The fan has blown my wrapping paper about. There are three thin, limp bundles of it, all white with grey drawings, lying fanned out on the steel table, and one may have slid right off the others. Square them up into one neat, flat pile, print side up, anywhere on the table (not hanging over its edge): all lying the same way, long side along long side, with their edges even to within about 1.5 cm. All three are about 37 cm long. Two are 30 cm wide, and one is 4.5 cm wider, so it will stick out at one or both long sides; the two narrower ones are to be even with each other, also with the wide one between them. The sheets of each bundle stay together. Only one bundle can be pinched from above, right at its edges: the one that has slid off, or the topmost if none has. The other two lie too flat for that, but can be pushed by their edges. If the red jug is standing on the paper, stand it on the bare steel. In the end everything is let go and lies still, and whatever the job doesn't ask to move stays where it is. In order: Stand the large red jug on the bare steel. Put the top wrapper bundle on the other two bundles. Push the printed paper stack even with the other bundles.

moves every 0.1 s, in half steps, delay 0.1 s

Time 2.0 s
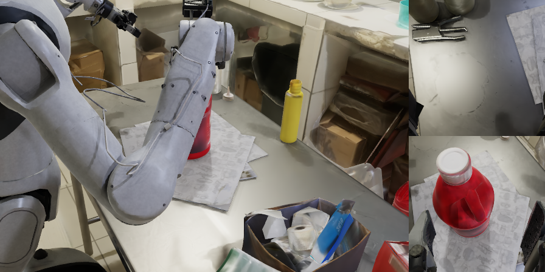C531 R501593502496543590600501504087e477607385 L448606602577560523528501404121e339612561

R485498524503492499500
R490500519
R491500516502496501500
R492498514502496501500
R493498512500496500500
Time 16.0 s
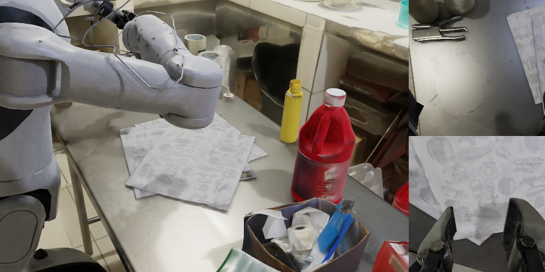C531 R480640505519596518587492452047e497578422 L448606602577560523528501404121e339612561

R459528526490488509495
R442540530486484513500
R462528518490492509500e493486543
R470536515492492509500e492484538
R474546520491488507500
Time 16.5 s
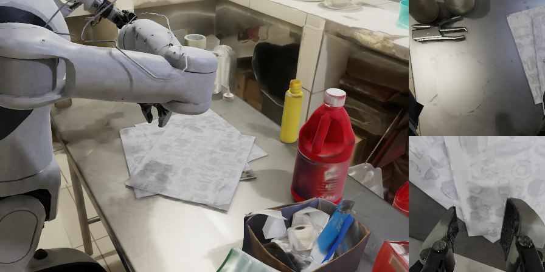C531 R470648510510599511592495461043e495578433 L448606602577560523528501404121e339612561

R468554519487488510500
R476538511492494508500
R489534506496496505500e493494521
R492536503496496505500e494490519
R499532502495496502500
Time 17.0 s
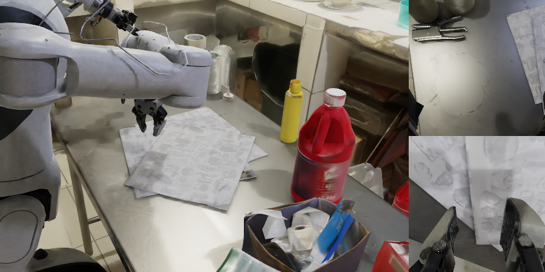C531 R465657513503600506594499467043e492579440 L448606602577560523528501404121e339612561

R498526504497496501500
R497524503497496501500
R495520502
R498516504497498501500e497490512
R497514503e497486512
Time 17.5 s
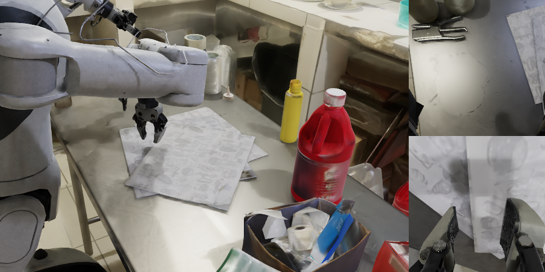C531 R464664513501600502595500470043e491580443 L448606602577560523528501404121e339612561

R503510503
R501510503499498502500
R499510502
R497508501
R497504501
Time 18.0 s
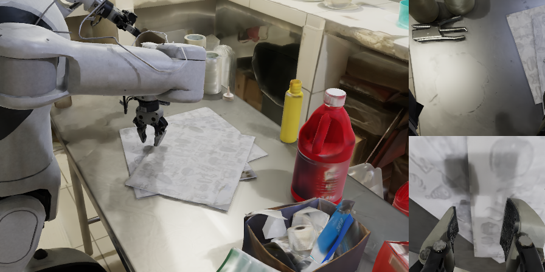C531 R464666513500600501596500471043e490579444 L448606602577560523528501404121e339612561

hold
Re500490504
Re500490504
R503498503
hold
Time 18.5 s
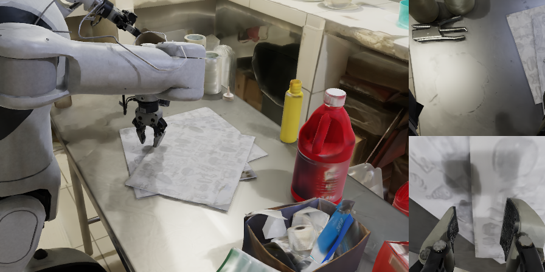C531 R464667513499600501596501471043e490578445 L448606602577560523528501404121e339612561

hold
hold
hold
hold
hold
R500510500
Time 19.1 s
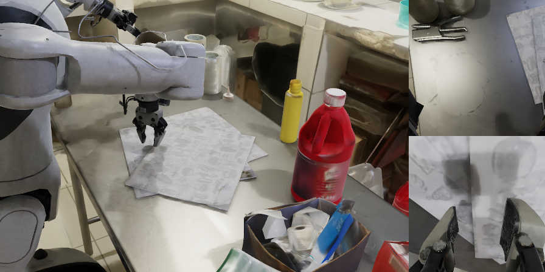C531 R464667514500600501596501471043e490578445 L448606602577560523528501404121e339612561

R500520500
R500522500
R498520499
R498516499
R498512499
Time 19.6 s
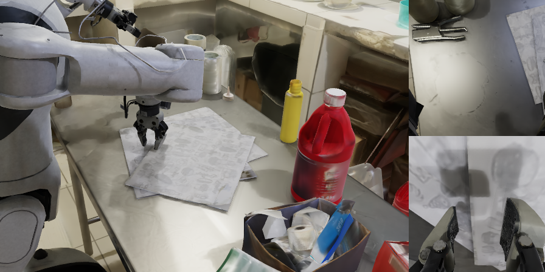C531 R464670514500600501596501471043e490580445 L448606602577560523528501404121e339612561

R498512499
R500514500
R499516497
R499510497
R498506499500500500460
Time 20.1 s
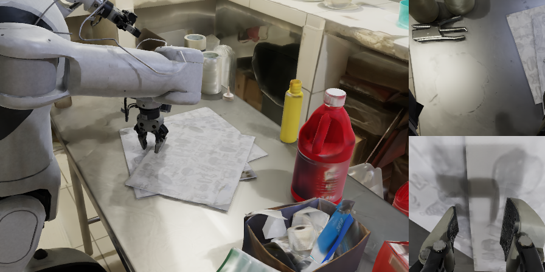C531 R464673514500600501596501471043e489581446 L448606602577560523528501404121e339612561

R498502499500500500460
R498502499500500500470
R498502499500500500489
R498502499500500500492
R498502499500500500492
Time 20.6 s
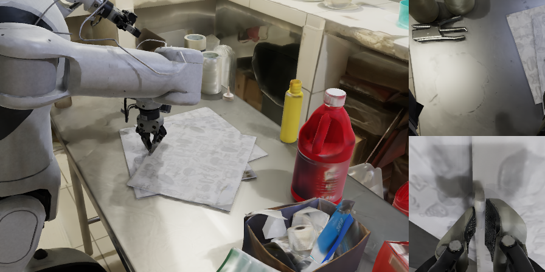C531 R464673514500600501596501471008e489581445 L448606602577560523528501404121e339612561

R498500499500500500492
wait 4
R527462492
R553422483
R573398486
R573396487501500498492
R572398485
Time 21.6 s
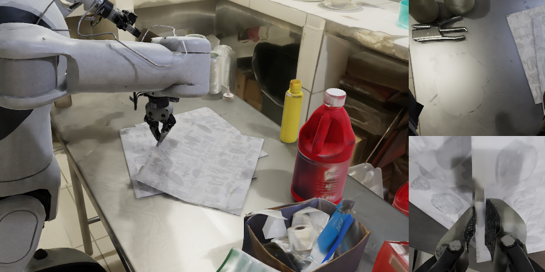C531 R471662511499600501596501471008e493574441 L448606602577560523528501404121e339612561

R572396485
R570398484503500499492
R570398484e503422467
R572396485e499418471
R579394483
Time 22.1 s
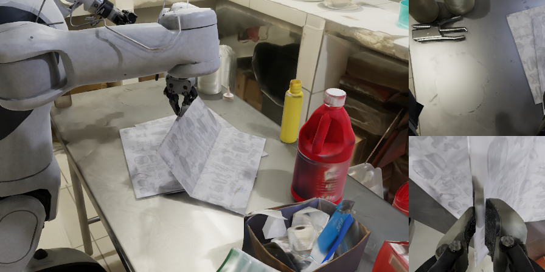C531 R488636506498600501596502473008e496558431 L448606602577560523528501404121e339612561

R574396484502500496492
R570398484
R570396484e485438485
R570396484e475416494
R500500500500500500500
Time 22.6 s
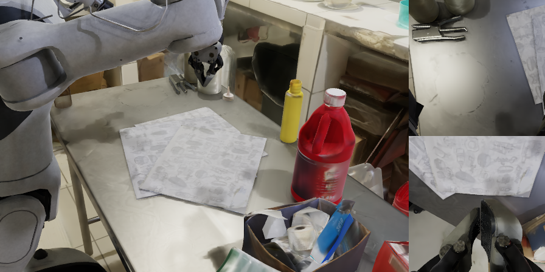C531 R505611502498600501597502474000e495544426 L448606602577560523528501404121e339612561

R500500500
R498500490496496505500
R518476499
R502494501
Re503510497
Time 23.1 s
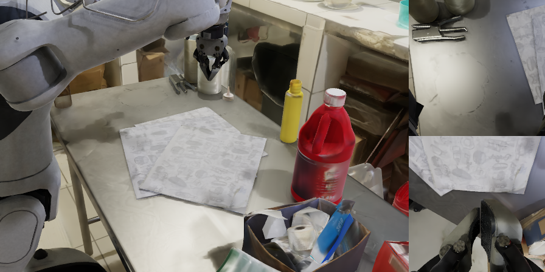C531 R507609501498600501597502474000e493539426 L448606602577560523528501404121e339612561

Re505510498
hold
hold
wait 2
R482522506503500499514
R463546510503500497509
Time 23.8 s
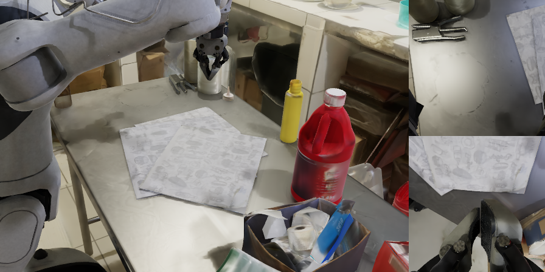C531 R506609502498600502597503474001e493540425 L448606602577560523528501404121e339612561

R450560511503498497507
R467540506e494486504
R467538506502498501509e492484508
R465542511503500497509
R451556512503500497506
